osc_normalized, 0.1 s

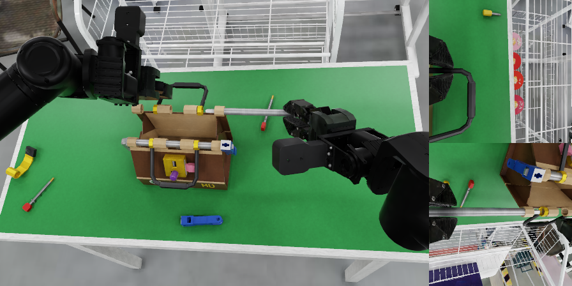R 540 -191 200, 61 50 -61, 71 -1 71, 14. L 592 86 185, 38 0 -92, -2 -100 -1, 8. Camera 157 -198 915, 40 19 -90, 10 -98 -16

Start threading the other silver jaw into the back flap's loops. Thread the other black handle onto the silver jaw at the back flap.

[0.001, 0.012, -0.001, 0.000, 0.000, 0.000, 1.00, 0.000, 0.000, 0.000, 0.000, 0.000, 0.000, 1.00]
